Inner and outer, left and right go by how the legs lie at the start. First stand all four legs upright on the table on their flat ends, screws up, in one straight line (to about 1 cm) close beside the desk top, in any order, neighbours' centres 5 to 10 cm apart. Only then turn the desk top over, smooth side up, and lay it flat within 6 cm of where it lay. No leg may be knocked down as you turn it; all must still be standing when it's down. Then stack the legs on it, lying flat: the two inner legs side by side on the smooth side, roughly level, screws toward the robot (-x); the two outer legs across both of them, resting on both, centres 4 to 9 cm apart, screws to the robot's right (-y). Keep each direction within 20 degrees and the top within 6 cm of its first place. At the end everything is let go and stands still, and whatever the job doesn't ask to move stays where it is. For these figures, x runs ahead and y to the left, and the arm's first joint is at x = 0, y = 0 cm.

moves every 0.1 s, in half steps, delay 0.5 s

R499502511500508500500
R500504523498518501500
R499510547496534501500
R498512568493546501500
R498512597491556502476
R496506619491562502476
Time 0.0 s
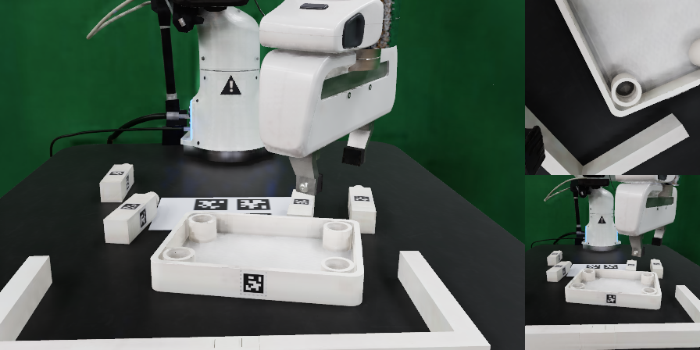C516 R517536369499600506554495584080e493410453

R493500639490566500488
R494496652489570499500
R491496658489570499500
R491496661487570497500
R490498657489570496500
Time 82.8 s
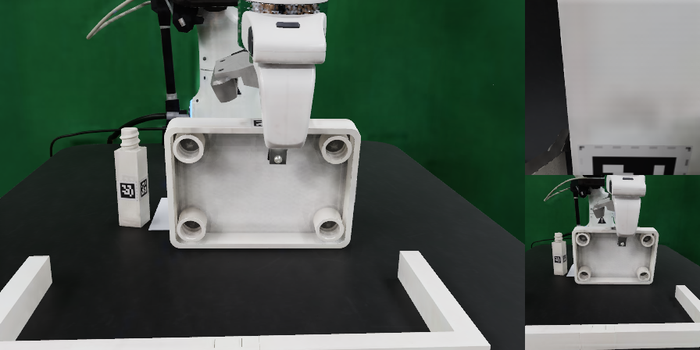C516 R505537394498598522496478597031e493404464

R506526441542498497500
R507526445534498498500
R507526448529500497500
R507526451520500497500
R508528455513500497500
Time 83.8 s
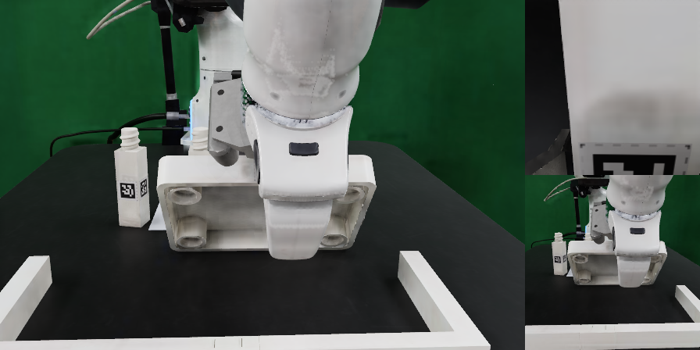C516 R506543379495574567497433574031e495428437

R503526469495500497491
R503522472493500498500
R502522470490500498500
R502524470487500497500
R502528470485500497500
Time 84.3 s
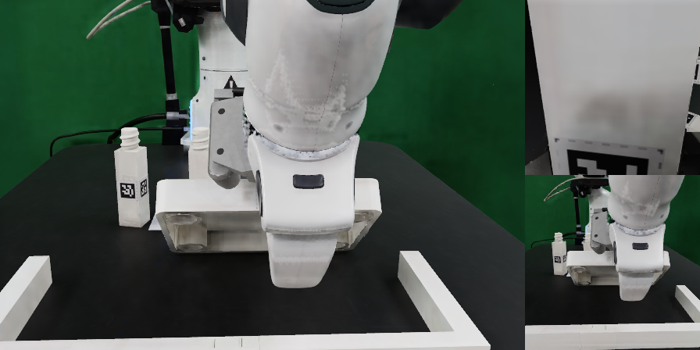C516 R506546374495573568497432573039e495434433

R502530470482500497504
R502532470479500496500
R501528476479500496500
R500522484480500498500
R500520487480500498500
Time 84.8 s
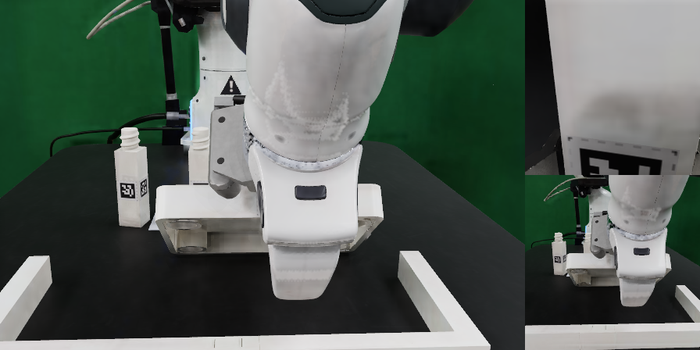C516 R506547373496574568497432573038e496436432

R500518490480500498500
R500518490480500498500
R499518493479500499505
R499520493479500499514
R500522490479498499500
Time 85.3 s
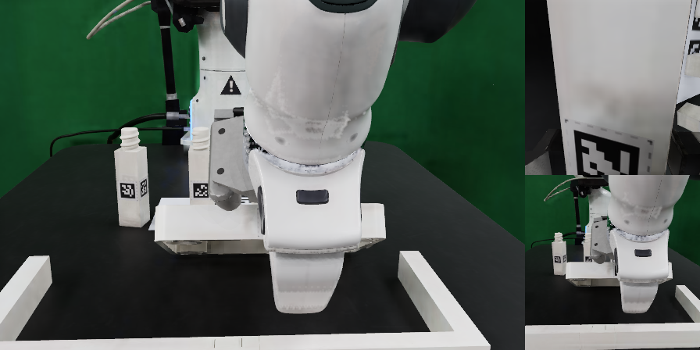C516 R507549368496579562496438579045e496436432

R499516498484498500495
R498506504489498499487
R498500504492498499493
R498498504493498501500
R499496506494498499500
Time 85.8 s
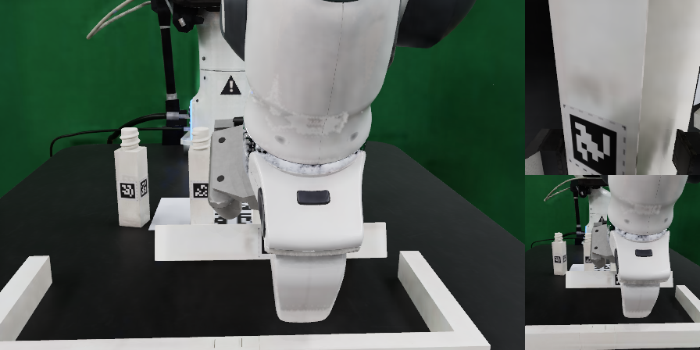C516 R507553366497584555496445583058e496436432

R498496507
R498496507
R498496507
R498494507
R498490507
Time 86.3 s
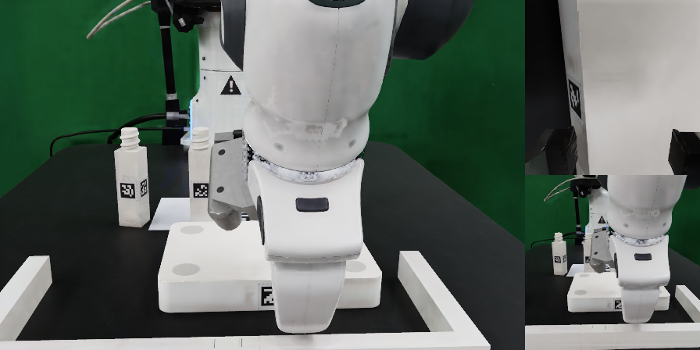C516 R507554365497585553496447585046e496436432

R499488506
R498488504
R500492503
hold
hold
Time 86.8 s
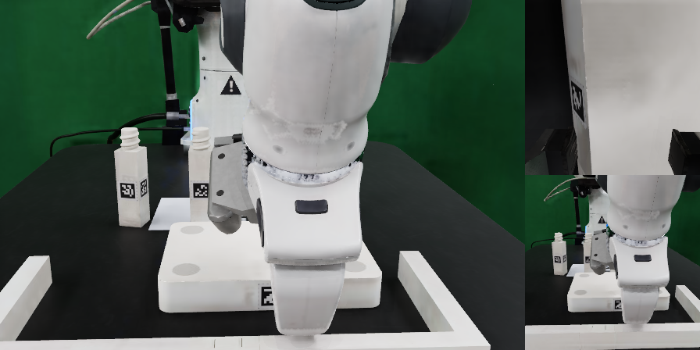C516 R507555366498586552496448586046e495435432

R499506498
R500506497
R499506496
R499504496
R499504496
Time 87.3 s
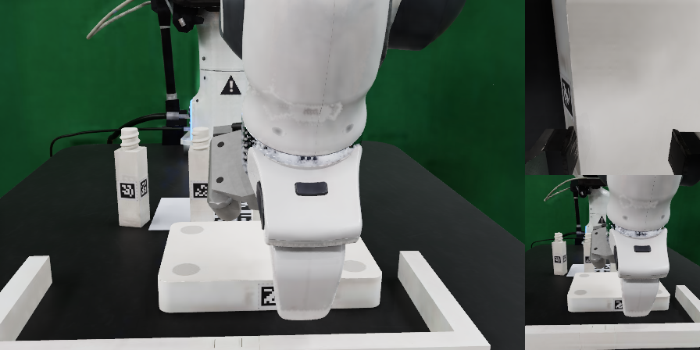C516 R507553366498586551495449586046e495433433

R502504496
R502504496
R502504496
R502494490
R502484486501502502500
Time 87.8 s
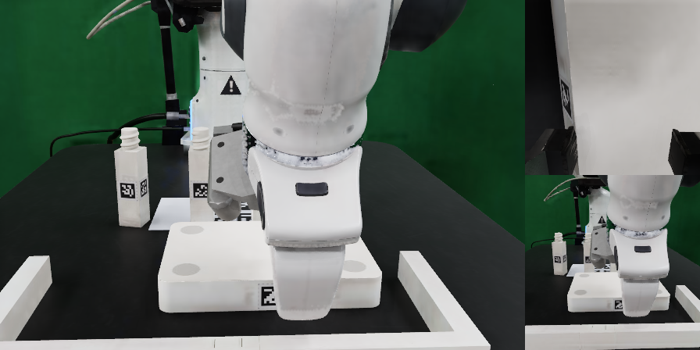C516 R507553367497586551495449586046e496433433

R501468489504508505515
R499454493509512508515
R497446513517524517508
R498442530523532525500
R498446548528540534500
R496450559530544537500
R496458565531544542500
R494464566531544545500
R493468565530542547500
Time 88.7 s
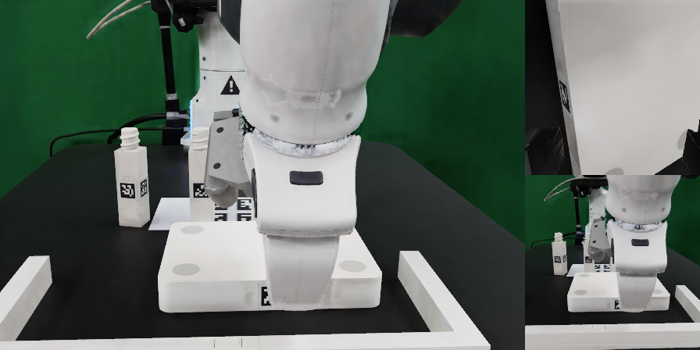C516 R506548367497583555504445583061e496433434

R493472565530542550500
R494480566531540552500
R494488566531538552500
R493494565531534555500
R493500562532532556500
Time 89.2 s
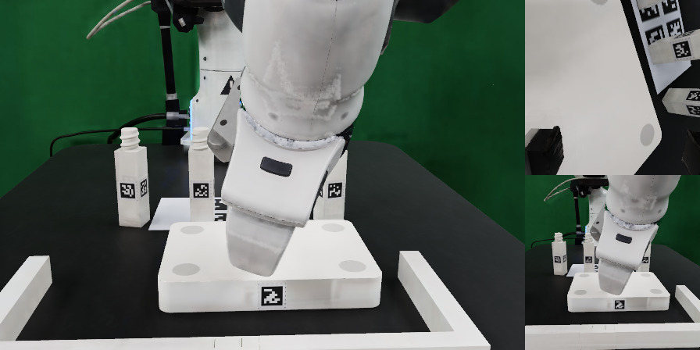C516 R505542378495570571538436566061e499432434

R494500559532530559500
R494502556532530559500
R496500552530526560500
R495500548532524562500
R495498545532522562500
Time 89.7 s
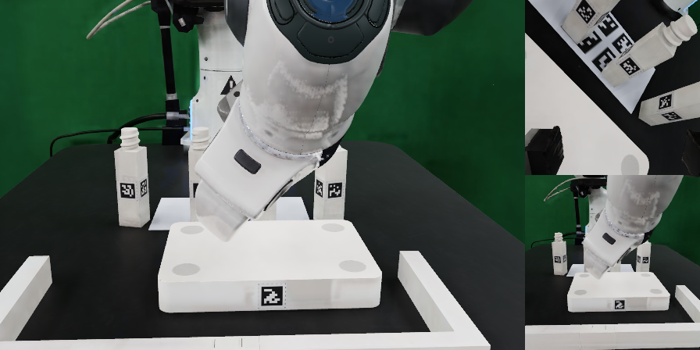C516 R504540389493554584569442543061e501434434

R496498539531520565500
R498498532529516561500
R499496527528514560500
R499496518524510550500
R498496514521508542500
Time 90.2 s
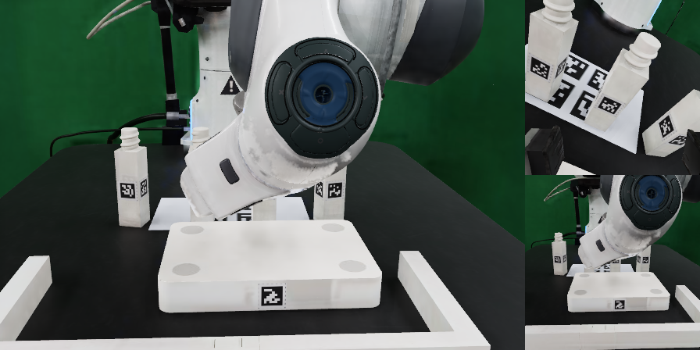C516 R503540400492535593591465521061e505439432

R498496504514504530500
R499496498509504521500
R501494494506502513500
R501492494506502511500
R502492496505502509500
